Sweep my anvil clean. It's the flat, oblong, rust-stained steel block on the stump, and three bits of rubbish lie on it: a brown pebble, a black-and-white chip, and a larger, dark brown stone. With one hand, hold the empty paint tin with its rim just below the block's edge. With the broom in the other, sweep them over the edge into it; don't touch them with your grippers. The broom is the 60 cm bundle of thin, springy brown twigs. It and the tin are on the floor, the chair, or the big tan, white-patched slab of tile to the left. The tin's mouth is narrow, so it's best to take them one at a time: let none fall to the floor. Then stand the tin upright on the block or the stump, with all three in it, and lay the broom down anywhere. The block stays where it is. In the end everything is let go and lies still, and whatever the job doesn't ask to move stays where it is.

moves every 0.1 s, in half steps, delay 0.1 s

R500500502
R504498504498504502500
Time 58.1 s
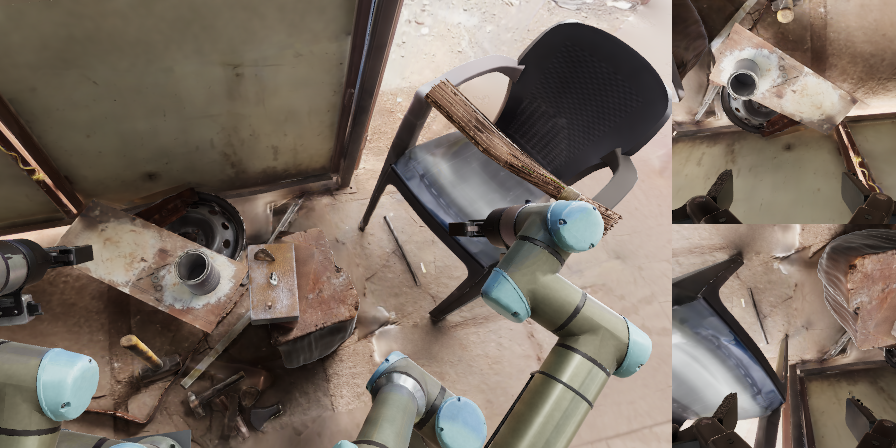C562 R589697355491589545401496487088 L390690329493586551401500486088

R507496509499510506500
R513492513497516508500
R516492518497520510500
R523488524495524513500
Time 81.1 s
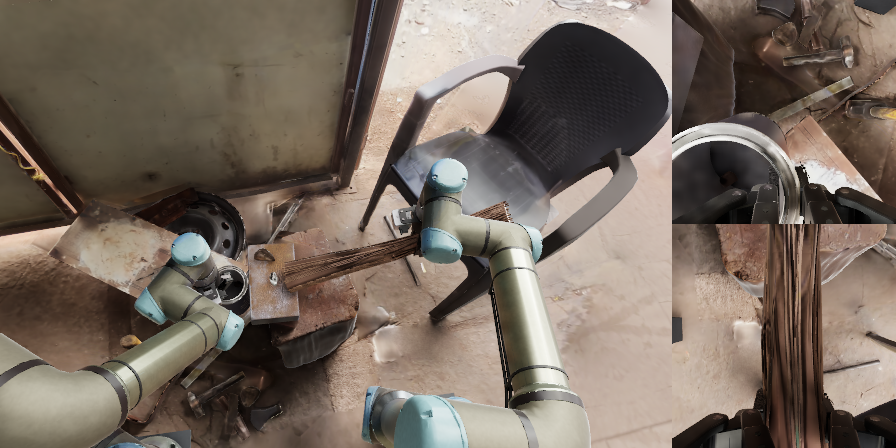C562 R573747366506600501485500599043 L439795344499600500410499456015

R496524498
R486514498
R475504495
R467502495
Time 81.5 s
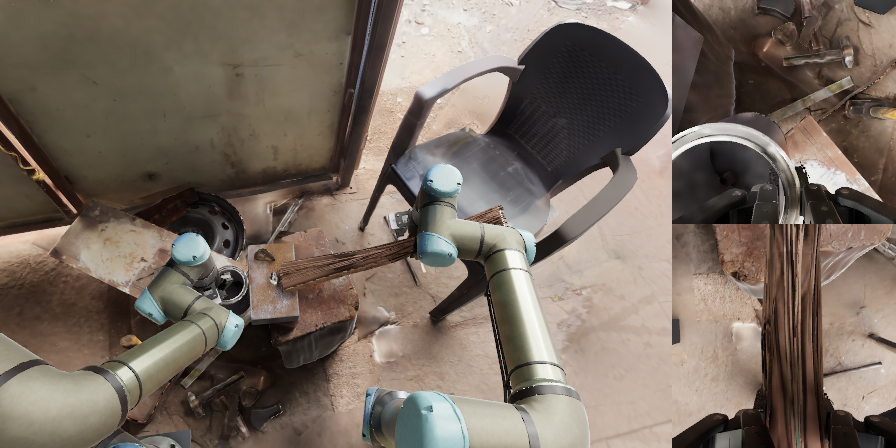C562 R571751366506600501486500599043 L439795344499600500410499456015

R467502495
R471502495
R471500495
R471500495
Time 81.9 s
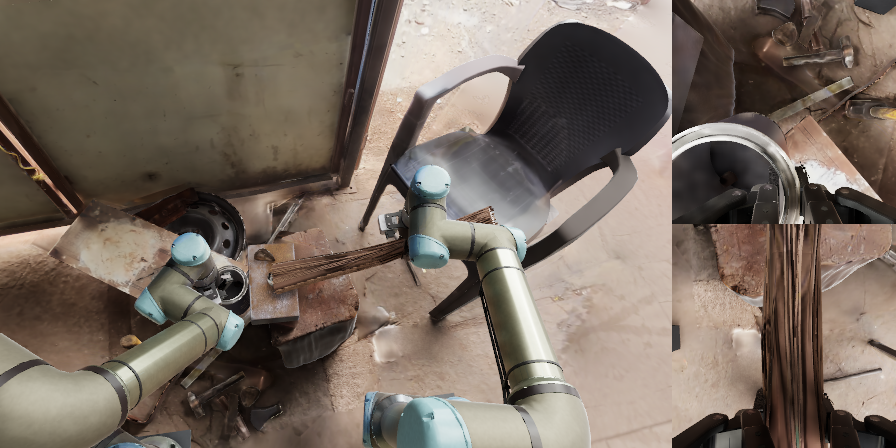C562 R566751365506600501485500599043 L439795344499600500410499456015

R467500495
R469500495
R472498497
R471498495
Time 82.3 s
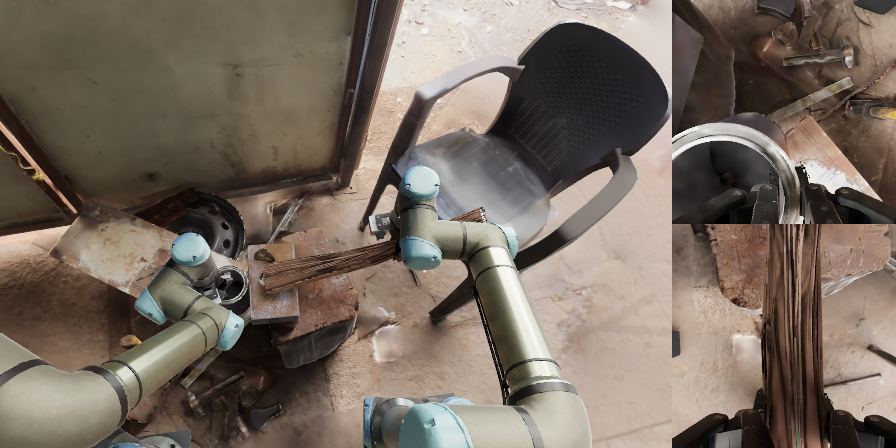C562 R560751365506600501485500599043 L439795344499600500410499456015

R469498495
R467500495
R467500495
R470500497
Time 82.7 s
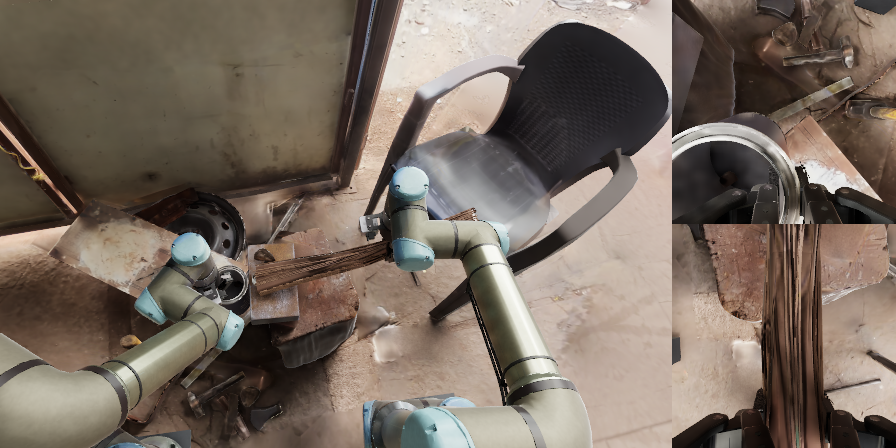C562 R554751364506600501485500599043 L439795344499600500410499456015

R469498495
R470498497
R469498495
R469500495
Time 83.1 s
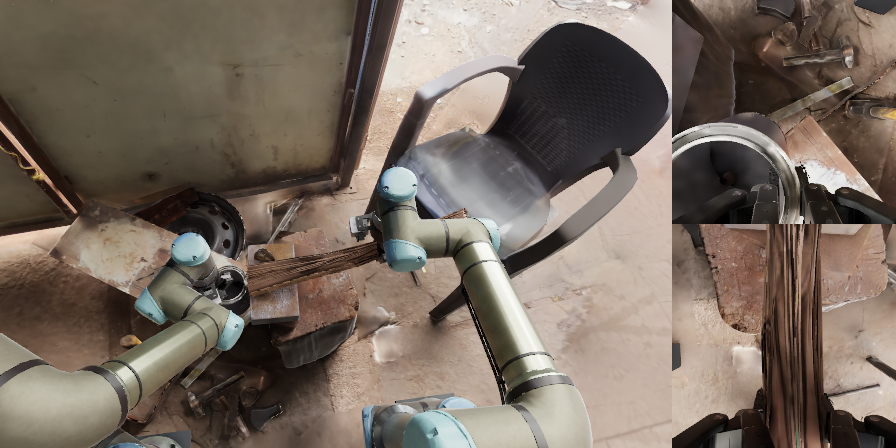C562 R549751363506600501485500599043 L439795344499600500410499456015

R471500495
R469500495
R470498497
R467498495
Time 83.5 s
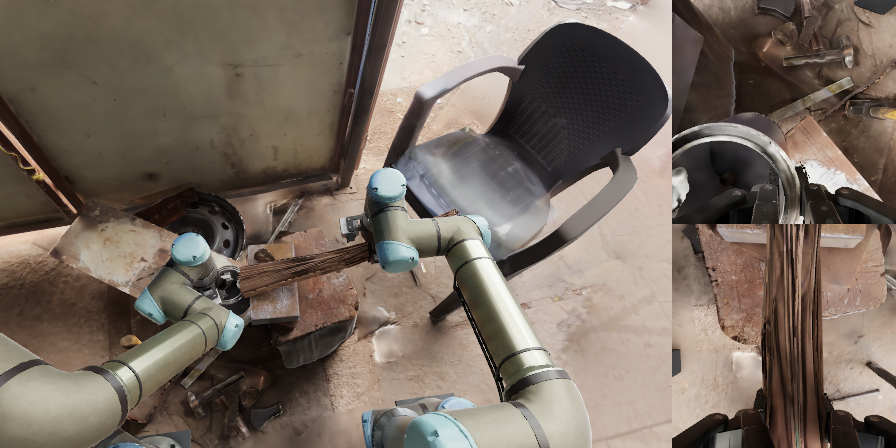C562 R544751362506600501485500599043 L439795344499600500410499456015

R474500497
R492482501
R513464505
R541446524
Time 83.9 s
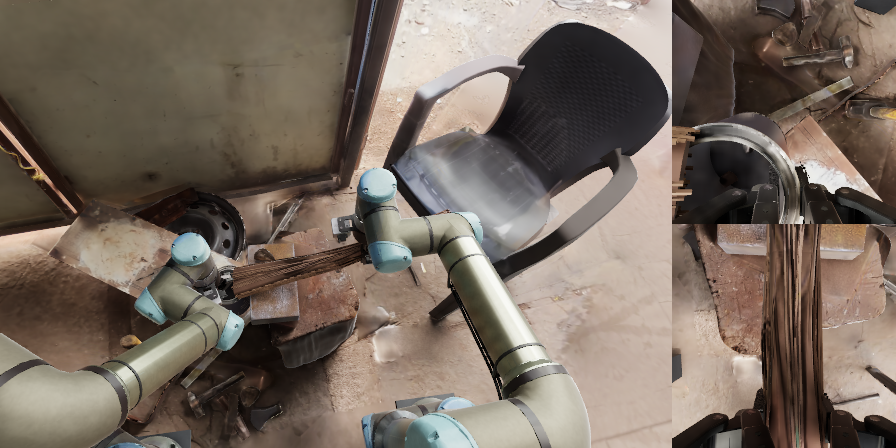C562 R540750362506600501485500599043 L439795344499600500410499456015

R559442540
R572440557
R573442559
R575442560
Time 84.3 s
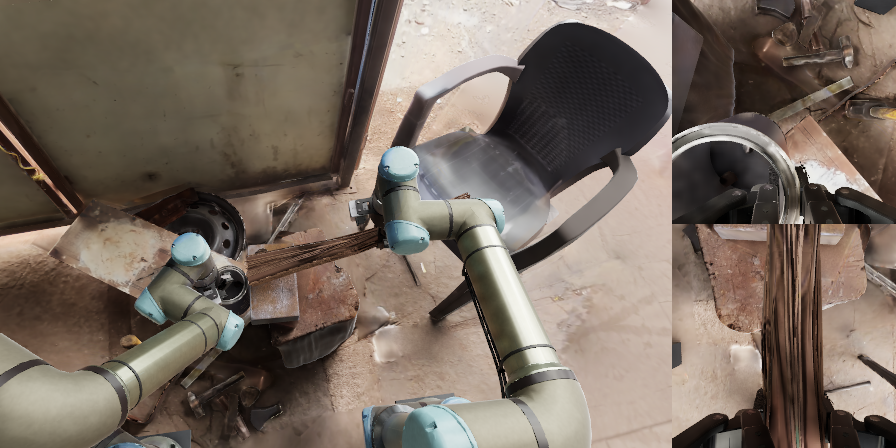C562 R548741368506600501486500599043 L439795344499600500410499456015

R575442560
R573444559
R570446557
R557456544
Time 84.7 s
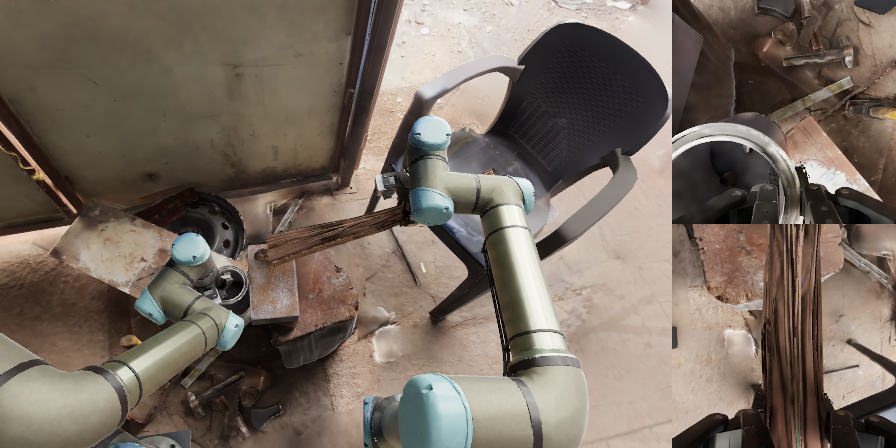C562 R563729380506600501486500599043 L439795344499600500410499456015

R546466535
R522484518
R511492507
hold
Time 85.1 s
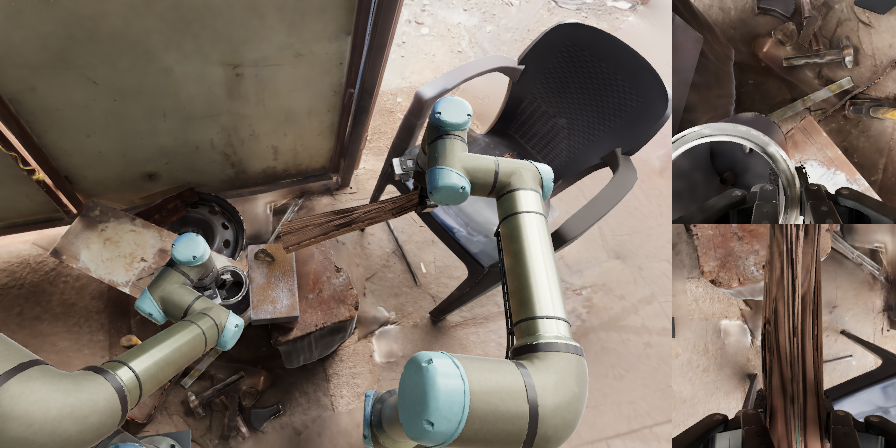C562 R570724386506600501486500599043 L439795344499600500410499456015

hold
L499500524
L494498579
L483500626
L478502619
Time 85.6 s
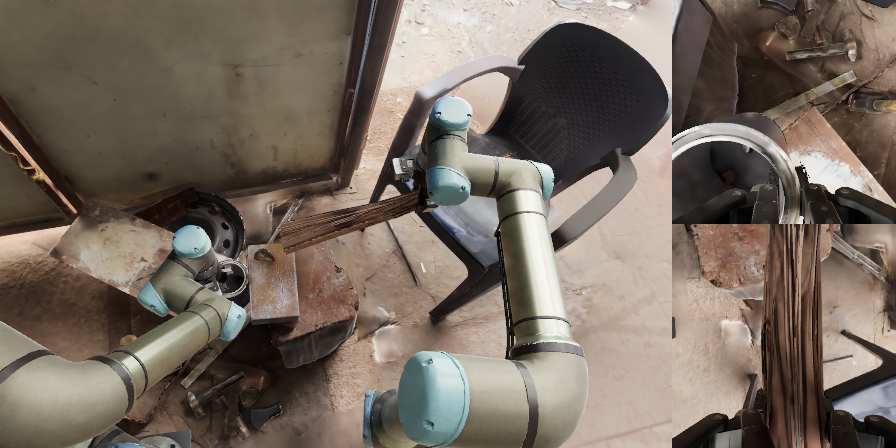C562 R570724386506600501486500599043 L438795352499600500410499457015

L487504564
L494502517
hold
hold
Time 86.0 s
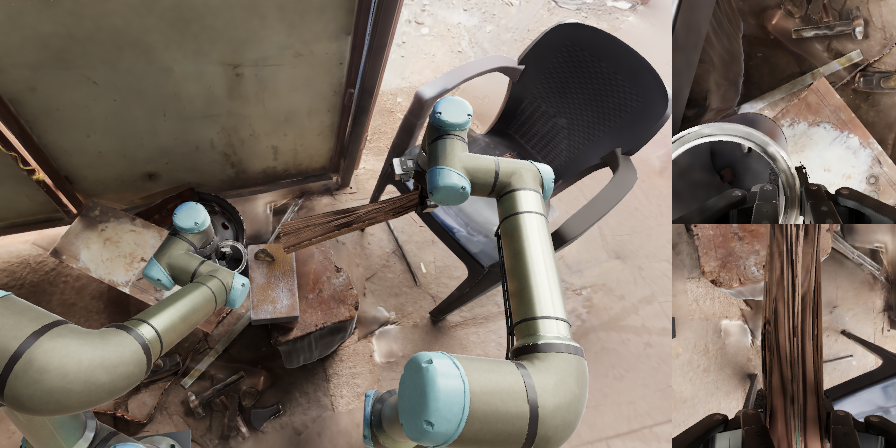C562 R570724385506600501486500599043 L436795363499600500410500457015

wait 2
R500512502
R498524504
R499534506
R499536506
R498524504
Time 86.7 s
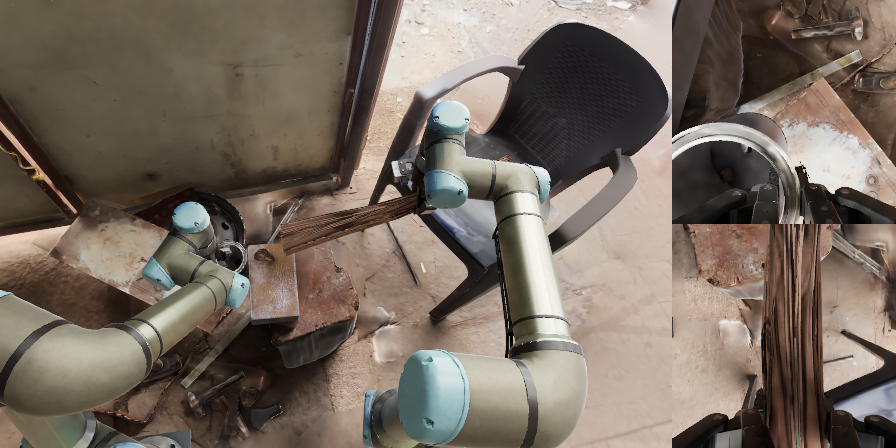C562 R570728386506600501486500599043 L436795363499600500410499456015

R498524504
R499526506
R499536506
R499534506
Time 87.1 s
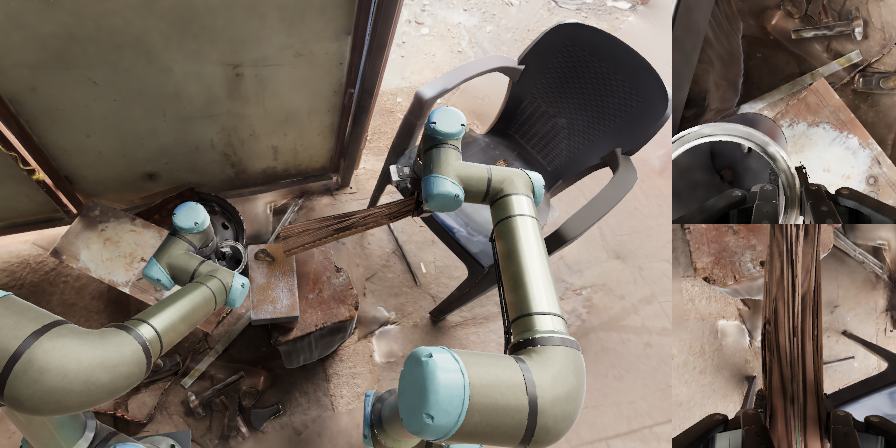C562 R570732387506600501486500599043 L436795363499600500410499456015

R498536504
R499536506
R499534506
R498534504
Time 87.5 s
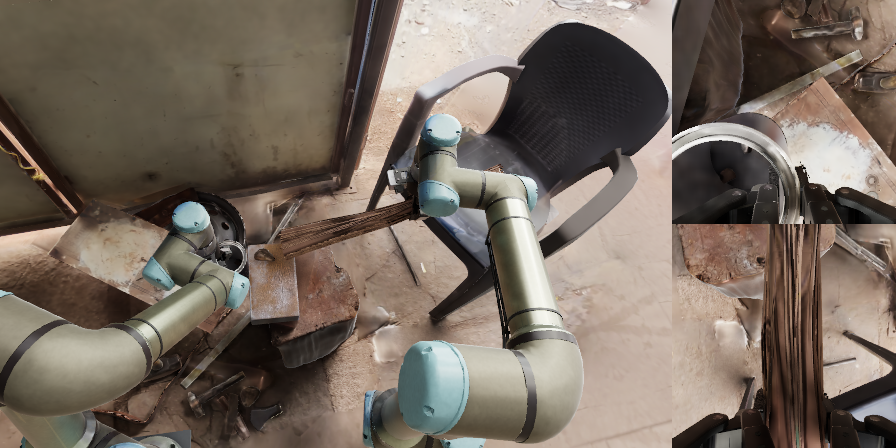C562 R570738387506600501486500599043 L436795363499600500410499456015

R498534502
R498536502
R498534502
R498524502
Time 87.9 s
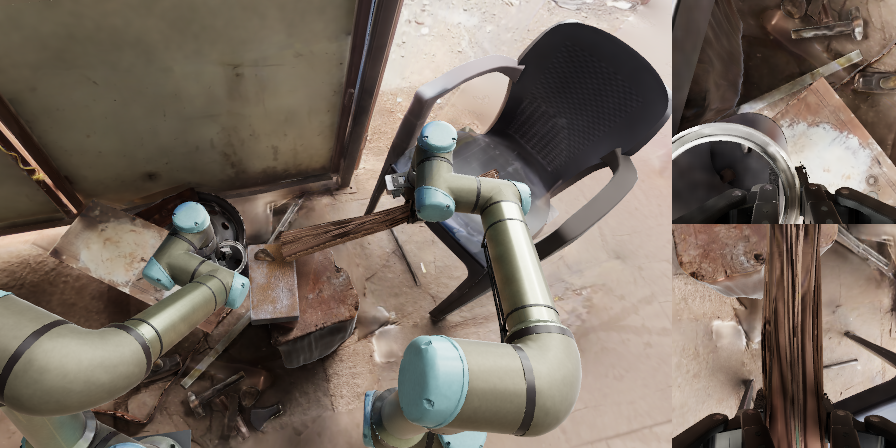C562 R570743388506600501486500599043 L436795363499600500410499456015

R498524500
R496528500
R496536500
R496526500
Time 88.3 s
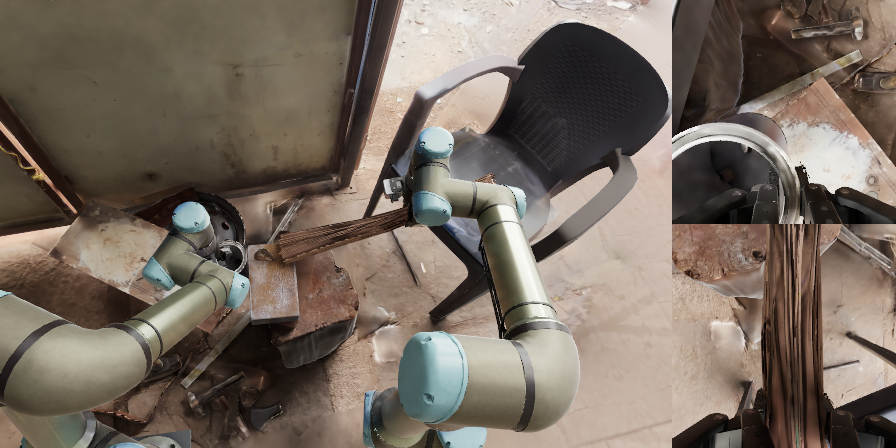C562 R569749388506600501486500599043 L436795363499600500410499456015

R488516497
R475508495
R467506493
R467504493
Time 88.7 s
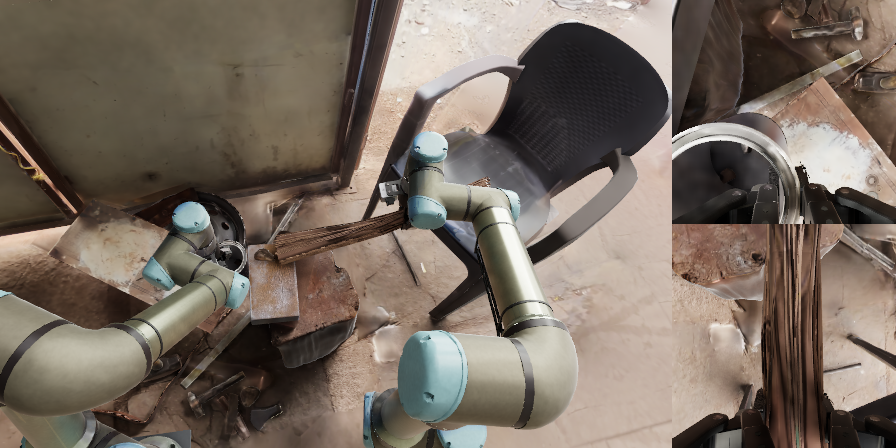C562 R567751387506600501486500599043 L436795363499600500410499456015

R473504493
R471504493
R469502493
R465502492
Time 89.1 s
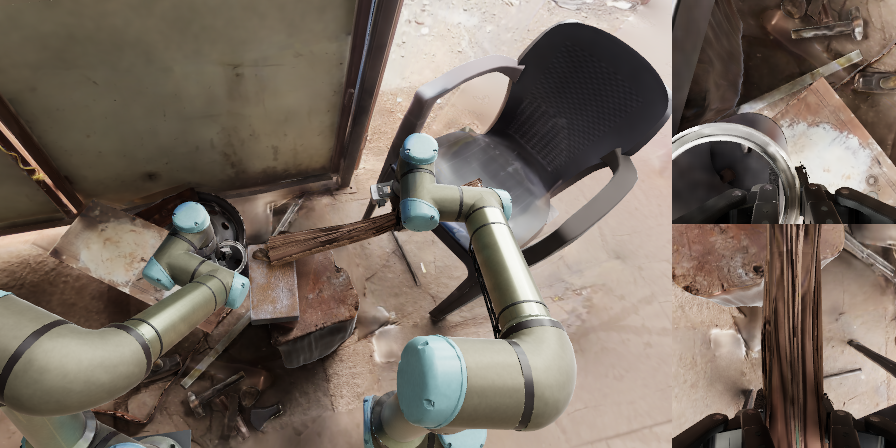C562 R562752386506600501486500599043 L436795363499600500410499456015

R467502491
R469502491
R469500493
R469500491
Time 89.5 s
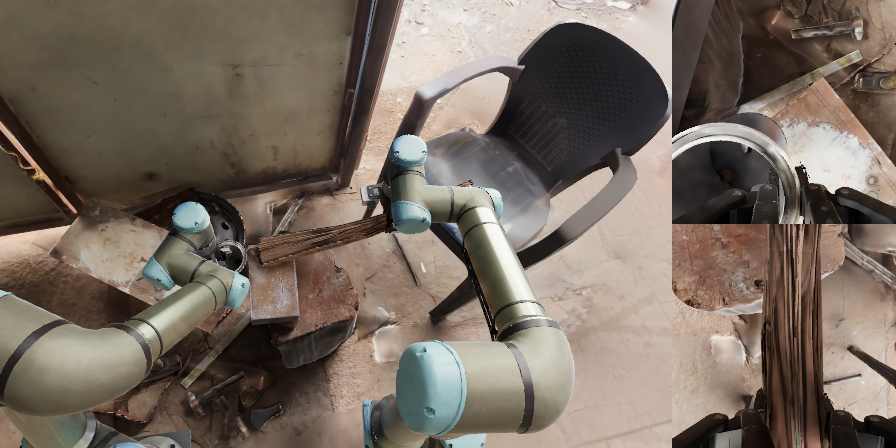C562 R556752384506600501486500599043 L436795363499600500410499456015

R467500491
R467500491
R469500493
R469500493
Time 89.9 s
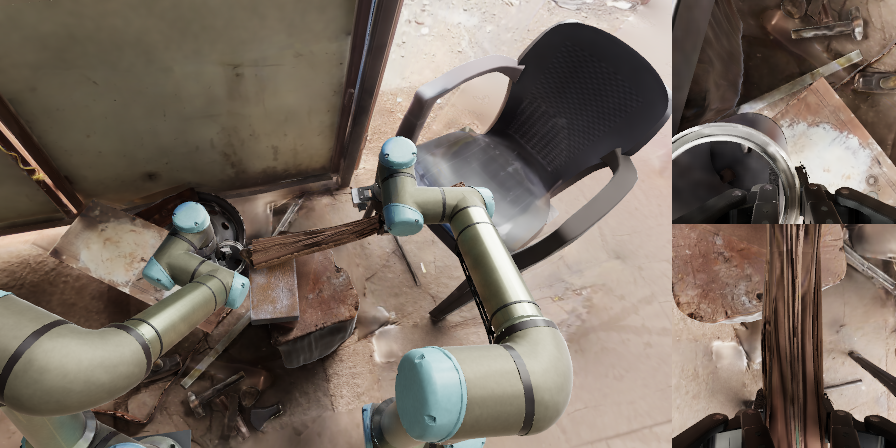C562 R550752383506600501486500599043 L436795363499600500410499456015

R469502493
R467502493
R467502493
R469500493
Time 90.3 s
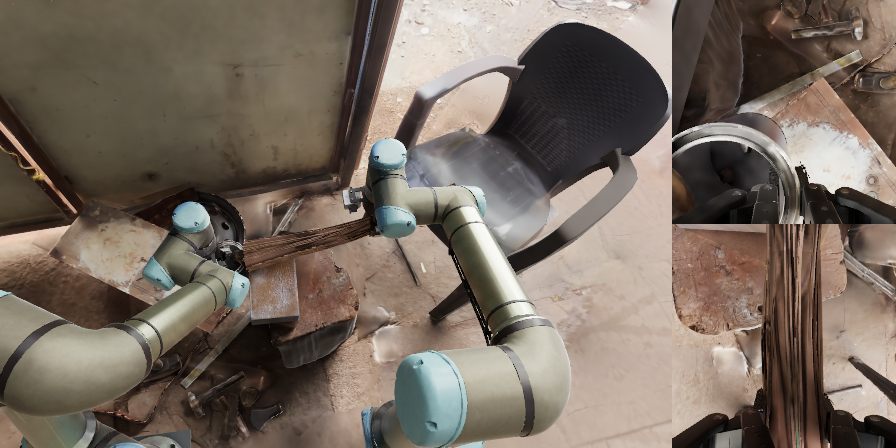C562 R545752381506600501486500599043 L436795363499600500410499456015

R467502493
R467502493
R465502494
R471500493
